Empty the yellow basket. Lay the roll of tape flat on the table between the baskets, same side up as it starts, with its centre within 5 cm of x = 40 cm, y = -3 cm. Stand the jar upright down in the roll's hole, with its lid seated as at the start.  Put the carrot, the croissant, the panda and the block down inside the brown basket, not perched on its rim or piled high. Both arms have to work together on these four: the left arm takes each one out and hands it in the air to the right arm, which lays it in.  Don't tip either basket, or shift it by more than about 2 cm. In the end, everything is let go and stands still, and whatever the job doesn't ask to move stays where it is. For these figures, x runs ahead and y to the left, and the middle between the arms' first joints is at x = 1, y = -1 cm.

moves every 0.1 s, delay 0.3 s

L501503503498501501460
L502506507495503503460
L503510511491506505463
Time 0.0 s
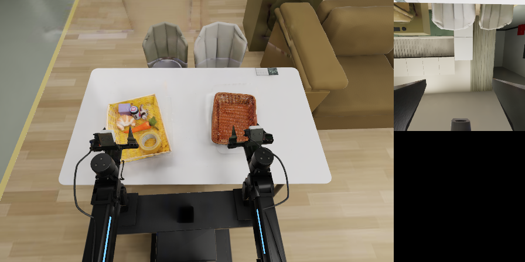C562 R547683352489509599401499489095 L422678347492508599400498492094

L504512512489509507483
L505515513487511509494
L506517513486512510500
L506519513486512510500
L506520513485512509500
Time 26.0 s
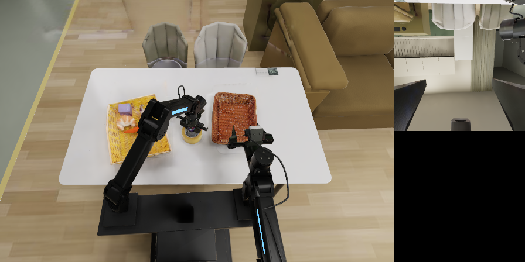C562 R547683352489509599401499489095 L493752383499600500412499548045

L499506501
L499503501
L499501501
hold
hold
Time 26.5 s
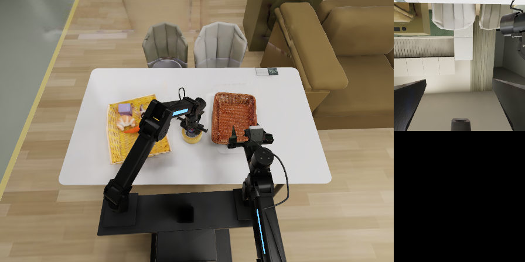C562 R547683352489509599401499489095 L493755383499600500412499548045

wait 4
L500500500500500500514
L500500500500500500509
L499500500500500500506
hold
hold
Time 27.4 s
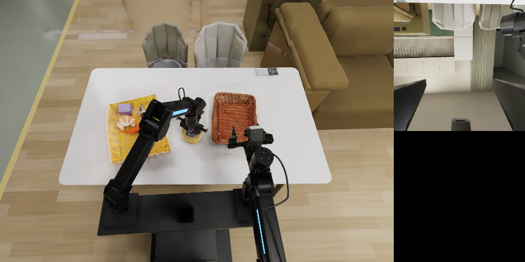C562 R547683352489509599401499489095 L492755383499600500412499548049

hold
L500497500
L500495500
L500481500
L500466501
L497450502
L494443502500499500500
L481451505500497501500
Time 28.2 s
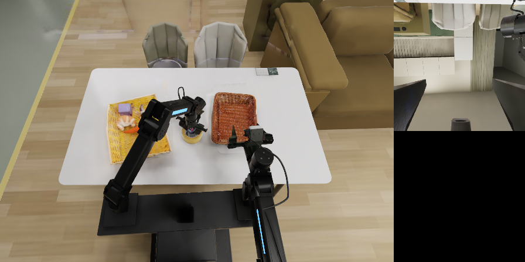C562 R547683352489509599401499489095 L492752383499600500412499548053

L469463508501496501500
L463480510501495501500
L464490511502494500500
L467496511503495499500
L468496513504495499500
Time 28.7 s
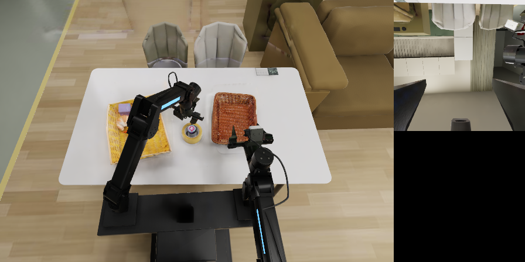C562 R547683352489509599401499489095 L485730386499600502410498544053

L468496515504494499500
L468497515504494499500
L468497514504494499500
L468497514504494498500
L468496514504494498500
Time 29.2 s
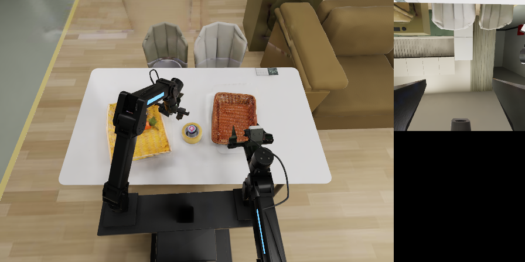C562 R547683352489509599401499489095 L467729391499600505406497535053

L468496514504494498500
L469497514504495498500
L470497514504495498500
L470497514504494498500
L469497514504494498500
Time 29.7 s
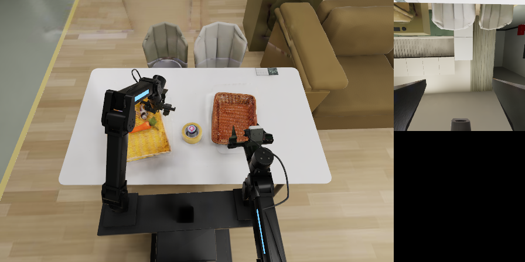C562 R547683352489509599401499489095 L450729396498599510403496524053

L469497514504495498500
L469497514503495498500
L470497514503495498500
L469499513503494498500
L469501512503494498500
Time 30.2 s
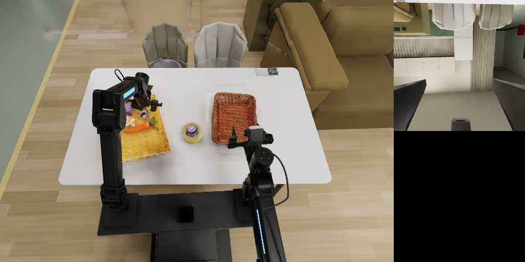C562 R547683352489509599401499489095 L433729402498599515401496513053

L469501513503494498500
L469500513503495498500
L469500513503495498500
L469500513504494498500
L469501512503494498500
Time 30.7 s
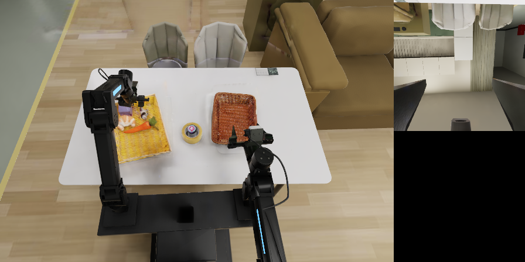C562 R547683352489509599401499489095 L417728407497598519400496502053

L469503513503495498500
L470506512503495498500
L477516509502496498500
L485521507502497499500
L494517505
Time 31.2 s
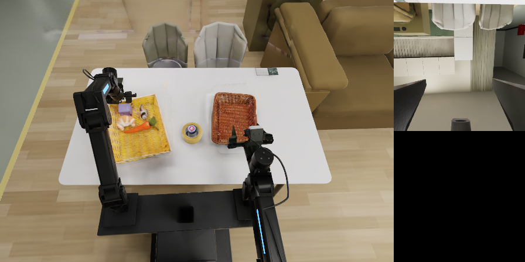C562 R547683352489509599401499489095 L400729413496597524400497492053

L499514505
L501514506
L501515504
L502512503
L502508504
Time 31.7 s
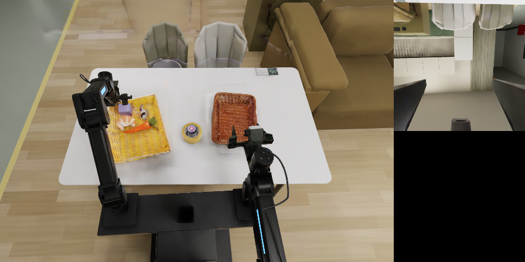C562 R547683352489509599401499489095 L394737414495597525401498488053

L502507504
L502508504
L502509503
L502508504
L503505503
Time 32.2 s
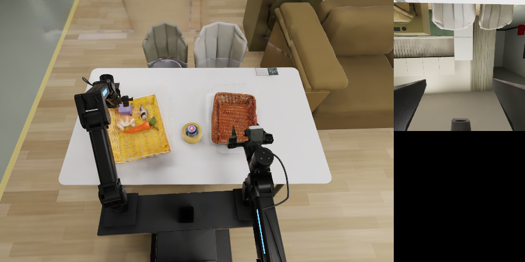C562 R547683352489509599401499489095 L394741415495597525401498488053

L503502502
L503501502
L503501502
L503501502
L503501501
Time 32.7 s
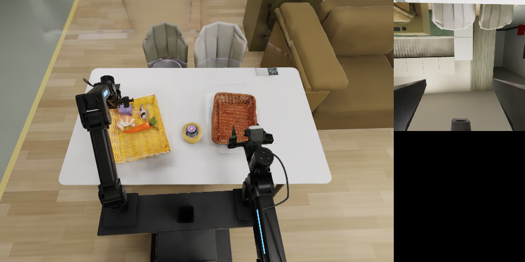C562 R547683352489509599401499489095 L393744416495597526401498488053

L502501501
hold
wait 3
L500501500500499500535
L500502501500499500535
L499511503500498500521
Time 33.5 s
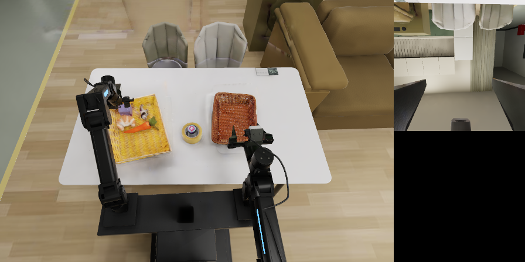C562 R547683352489509599401499489095 L394744416495596526401498489053

L499518505500497500500
L499517504
L498513504
L498510505
L498510503
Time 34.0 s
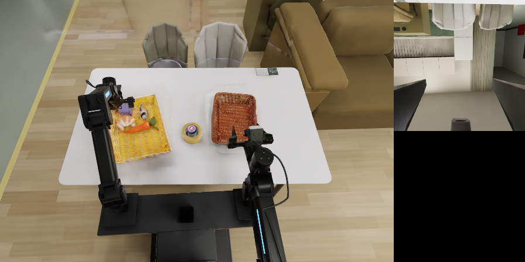C562 R547683352489509599401499489095 L394749417496596526401499486087

L498510502
L498507502
L498506502
L498506502
L498507501
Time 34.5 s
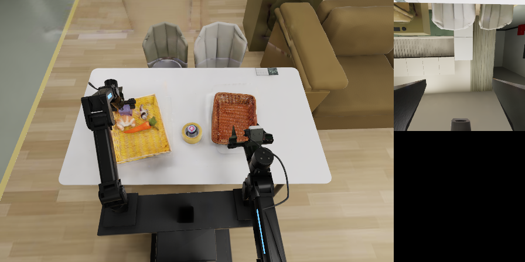C562 R547683352489509599401499489095 L394754419496596526401500486087

L498506501
L499503501
L499501500
hold
L498501499
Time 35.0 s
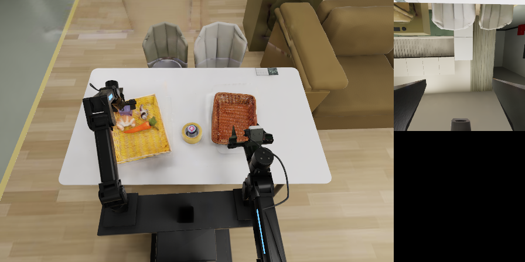C562 R547683352489509599401499489095 L394757420496596526401500486087

L498500499
L498500499
hold
hold
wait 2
R494497505500499500486 L499500500500500500460
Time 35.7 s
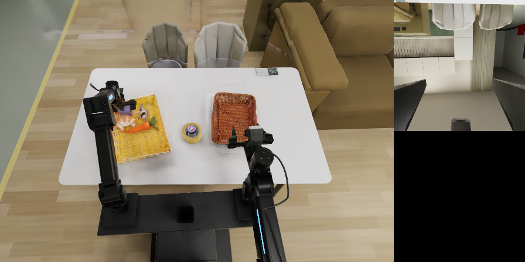C562 R547683352489509599401499489095 L394757420495596526401499485087

R488494510499497499486 L500500500500500500460
R485492515499495498492 L500499501500500500460
R483492518500492498500 L500500500500500500460
R480496518500490498500 L500499500500500500460
R477497518500488498500 L500499500500500500460
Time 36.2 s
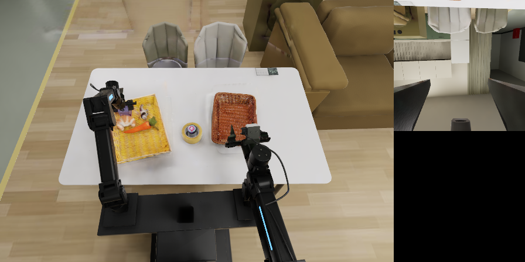C562 R543684354485513598401499485082 L394757420495596526401499485062

R476499519501488498500 L500487500
R476501519501488498500 L500476500
R479501517501489498500 L509467499500501499490
R481501515501490498500 L517466497500501498490
R484502512501491499500 L522471495499502497490
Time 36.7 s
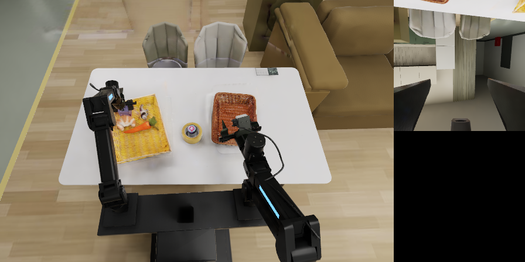C562 R534686362471518594405502470082 L394755420495597525401499485062

R481506514500490499500 L529479493498504494490
R478509517500488499500 L534485491498506491490
R477512518500487499500 L538489491498507489490
R476512517500487499500 L539490492498508488490
R476513517500487499500 L539490492498509488490
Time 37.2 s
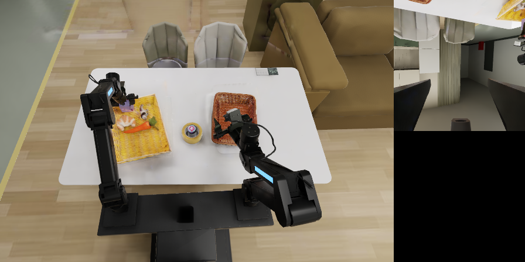C562 R525690369457522588411503455082 L402742419500597525401503489062

R476515517500487499500 L539490491498509489490
R476516517500487499500 L540491491498509489490
R476517516500487499500 L540490491498509488490
R476516516500487499500 L540490490498509488490
R476518515499486499500 L539490490498508488490
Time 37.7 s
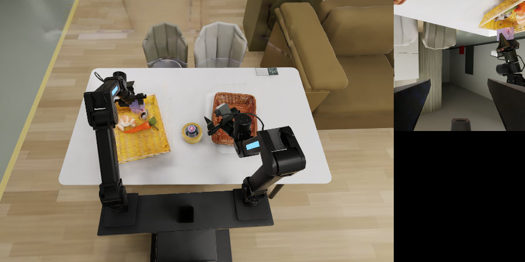C562 R515699377441526577421503439082 L419738415518596521402519499062

R476519515499486500500 L540489491498509488490
R476521514498486500500 L539489491498509488490
R476521513498487500500 L539489490498509489490
R477521513498487500500 L539490490497509489490
R477521513497486500500 L540490490498509488490
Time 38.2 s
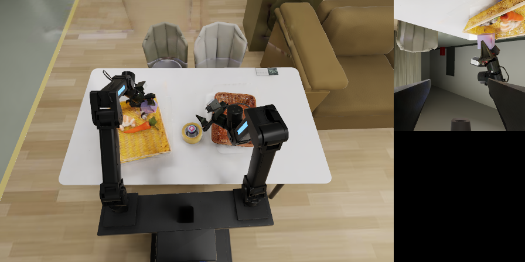C562 R504707386427527563435503424082 L437735412537592515407536510062

R477521512497486500500 L539491489498509487490
R477521510497487500500 L537494488497508488490
R479520508497489500500 L534494490497508489490
R484516505497492500500 L526495492498506492490
R487513503497495500500 L521496492498505493490
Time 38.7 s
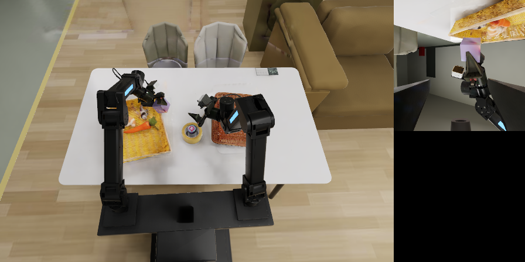C562 R494714394416527547451502413082 L454731410553584508416551520062

R489512502498496500500 L518496493498505493490
R490511501498497500500 L517496494498505493490
R492510500498497500500 L514497494498504494490
R494508500 L511498494498503495490
R494509499 L510498495499503496490
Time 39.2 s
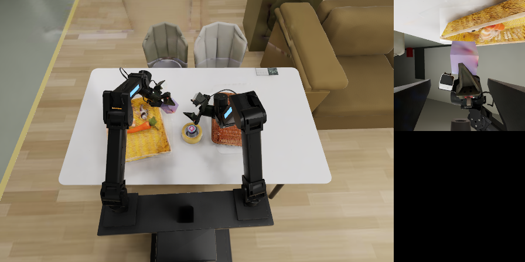C562 R488719398412528539459500409082 L465729408562579502424560525062

R494509499 L510498495499503496490
R493508499 L511498496499503496490
R494508500 L511498495499503496490
R496508499 L508498495499502496490
R498508499 L505498496499502497490
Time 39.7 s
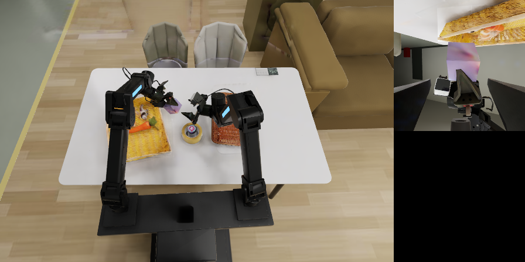C562 R485720399411528538461500408082 L469728407565576499427563527062

R499507499 L503498498
R499506499 L502499498
R499507498 L502500497
R499507498 L502500497
R500505498 L502500498
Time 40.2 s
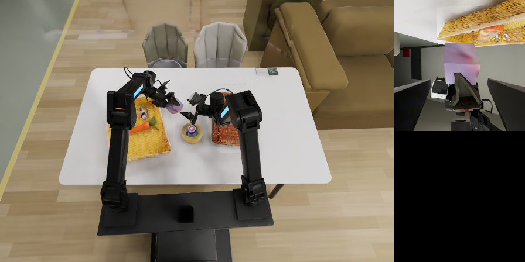C562 R484720399411527537462501408082 L471728406567574498429565528061

R500502499
hold
hold
hold
R492506502
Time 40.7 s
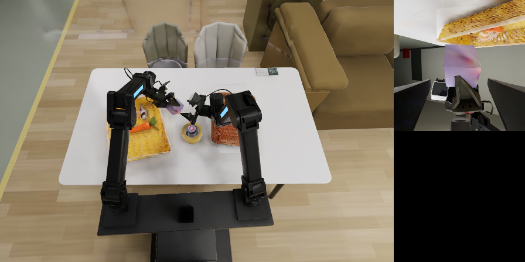C562 R483722399411528537461499408082 L472728406568573496430566528061

R485511505
R487507505
R489502506500500500500
R490501508
R489504506
R491504504
R493502504
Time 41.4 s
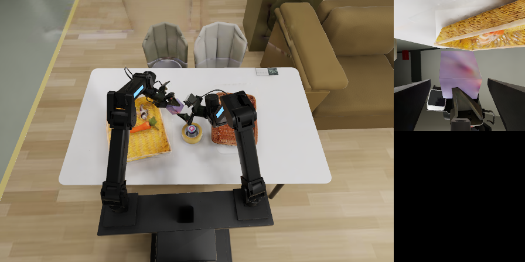C562 R478725400411529536462498408082 L472728406568573496430566528061

R494501505
R494502504
R494502504
R493502504
R496500503
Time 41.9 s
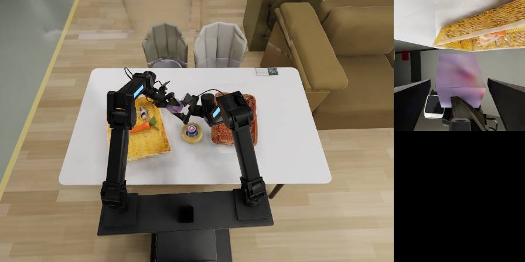C562 R474727402411529536462498408082 L472728406568573496430566528061

hold
hold
hold
hold
R500499501501501500460
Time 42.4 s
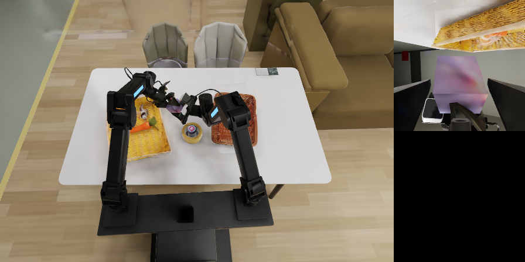C562 R472728403411529536462498408082 L472728406568573496430566528061

R500500501500501500460
R500499500500500500460
R500499500500500500460
R500500500500500500460
R500500500500500500460
hold
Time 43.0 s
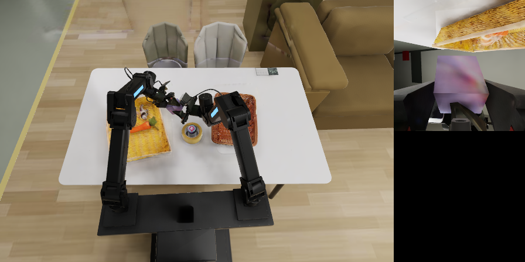C562 R472728403412530536461498408058 L472728406568573497430566528061

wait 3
L500500500500500500530
L500500500500500500530
L500500500500500500524
L500500501500500500505
hold
